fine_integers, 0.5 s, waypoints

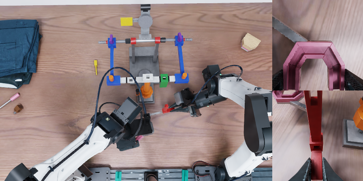R 241 -81 60, -17 85 -50, 98 19 0, 12. L 150 72 62, 4 -29 -96, -98 -21 2, 68. Camera 22 55 891, 33 0 -94, -1 -100 0
24110,-8130,5982,-14025,-17065,-8092,1236,14994,7168,6172,22773,-18381,3201,6761

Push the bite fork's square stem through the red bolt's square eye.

23912,-8107,5937,-14059,-16939,-8045,0,15033,7237,6354,22764,-18388,3320,2720
